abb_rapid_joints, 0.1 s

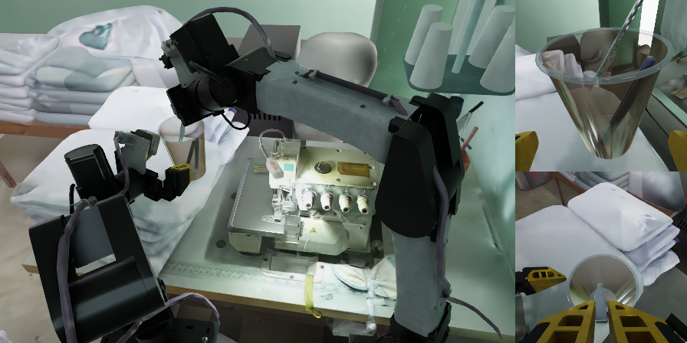R joints 57 105 105 -34 11 7, 316 201 330, 60 59 -54, 70 -72 0, 8. L joints 34 60 19 20 55 19, 300 265 198, 91 -37 -21, -38 -92 -5, 94. Camera -252 -19 699, 72 12 -68, 11 -99 -5
T_ROB_R: MoveAbsJ [56.5,104.6,104.9,-33.9,10.6,6.5], vmax, fine, tool0;
T_ROB_R: g_MoveTo 7.7;
T_ROB_L: MoveAbsJ [34.0,59.6,18.6,20.2,54.7,19.4], vmax, fine, tool0;
T_ROB_L: g_MoveTo 94.0;

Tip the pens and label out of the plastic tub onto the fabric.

T_ROB_R: MoveAbsJ [57.2,101.8,109.9,-36.7,11.6,6.3], vmax, fine, tool0;
T_ROB_R: g_MoveTo 0.0;
T_ROB_L: MoveAbsJ [30.7,66.4,16.5,32.6,52.0,13.2], vmax, fine, tool0;
